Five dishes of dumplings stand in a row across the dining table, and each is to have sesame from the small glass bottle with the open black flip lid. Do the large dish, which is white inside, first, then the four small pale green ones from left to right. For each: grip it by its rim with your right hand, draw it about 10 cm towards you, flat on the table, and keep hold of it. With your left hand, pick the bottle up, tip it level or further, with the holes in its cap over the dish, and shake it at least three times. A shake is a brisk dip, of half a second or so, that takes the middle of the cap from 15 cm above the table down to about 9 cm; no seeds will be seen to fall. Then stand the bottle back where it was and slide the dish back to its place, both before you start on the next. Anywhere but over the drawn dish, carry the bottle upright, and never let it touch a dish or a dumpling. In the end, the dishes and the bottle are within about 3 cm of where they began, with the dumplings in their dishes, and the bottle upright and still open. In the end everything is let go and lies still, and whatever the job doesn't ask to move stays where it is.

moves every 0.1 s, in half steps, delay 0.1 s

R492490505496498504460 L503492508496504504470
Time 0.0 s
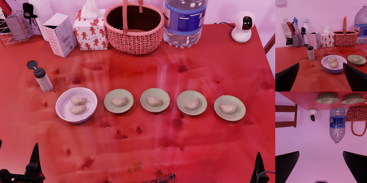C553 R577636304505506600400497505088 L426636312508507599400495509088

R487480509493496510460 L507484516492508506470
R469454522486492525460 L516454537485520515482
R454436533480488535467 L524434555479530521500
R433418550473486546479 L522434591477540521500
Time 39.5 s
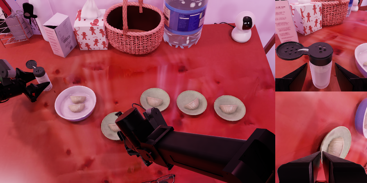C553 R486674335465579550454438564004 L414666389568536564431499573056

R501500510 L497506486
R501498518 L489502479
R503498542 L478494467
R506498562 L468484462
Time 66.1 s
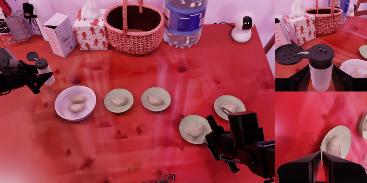C553 R547674331468579553459438567005 L427652384568538563431502573038

L640484457506494500490
L638480459506492500490
L640476459508492499490
L640476457508492497490
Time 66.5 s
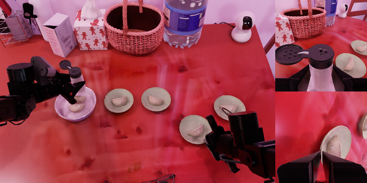C553 R547674331468579553459438567005 L455652374566539564430503571038

L640480457508492497490
L638478459508490497490
L638478459508490497490
L638476459508490495490
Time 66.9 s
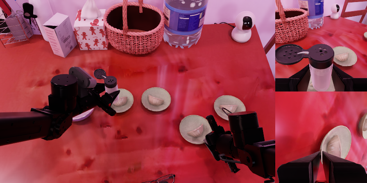C553 R547674331468579553459438567005 L483652364564540566428501569038

L638478459506490496490
L638482459506490496490
L638484457506490496490
L636486457504490496490
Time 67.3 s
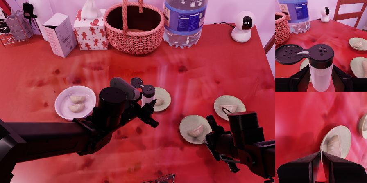C553 R547674331468579553459438567005 L514651353562538569425500567038

L620486464502490496490
L602486469502490498490
L567488482502492498490
L540490491502492498490
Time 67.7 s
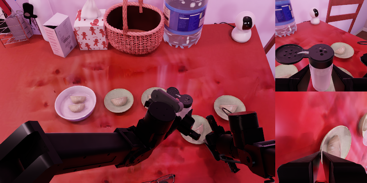C553 R547674331468579553459438567005 L536651345560538570424500565038

L516488503504494496490
L504486506504496496490
L502484506504498496490
L504482504504498496490
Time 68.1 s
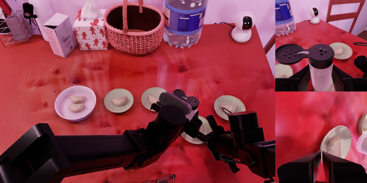C553 R547674331468579553459438567005 L537652345558539572422499563038

L502482504504498496490
L502482504
L504484504
L504486504
L502490502
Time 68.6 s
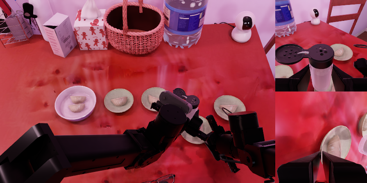C553 R547674331468579553459438567005 L537651346558537573422500562038

hold
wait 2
L496494504511508515490
L493492510522514531490
L487490517540528558490
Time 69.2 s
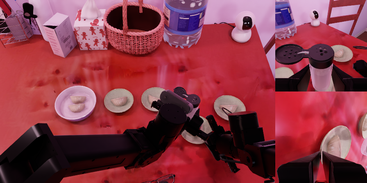C553 R547674331468579553459438567005 L537650346558537573423494564038

L481490521551536579490
L479486523558542588490
L485482521560546590490
L493478518558548592490
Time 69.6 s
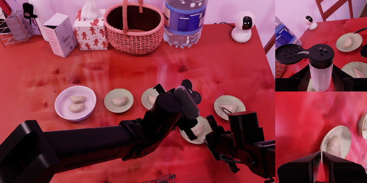C553 R547674331468579553459438567005 L534646350556540573452444567038

L497476518558550592490
L503474514558550590490
L507474512558552590490
L512474507556552591490
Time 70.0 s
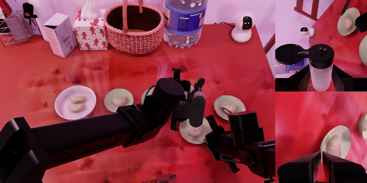C553 R547674331468579553459438567005 L534639354554543573517410540038

L518478505556554591490
L518494501543546575490
L514506497532536562490
L508550495516522537490
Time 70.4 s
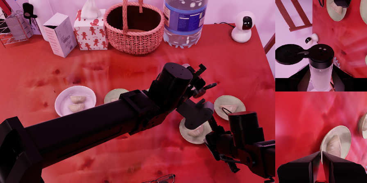C553 R547674331468579553459438567005 L537633356553545572559420507038

L504590496505512518490
L500622498499504508490
L502624498
L504528500
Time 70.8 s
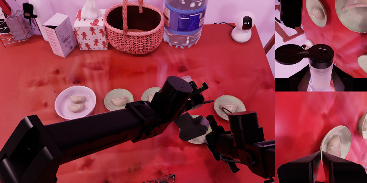C553 R547674331468579553459438567005 L537652355552548571569427499038

L504442500
L504386502
L502380500
L496488494
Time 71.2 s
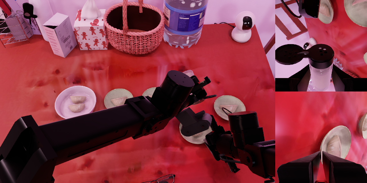C553 R547674331468579553459438567005 L538637356553545572567425498038

L494584492494502506490
L496638494493502508490
L500632498496502504490
L504526500
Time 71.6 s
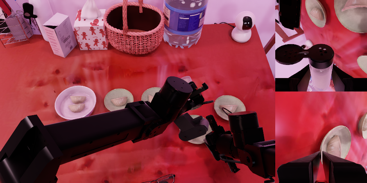C553 R547674331468579553459438567005 L537649355552548571569428499038

L504440502
L504386502
L502380500
L498486496496502504490
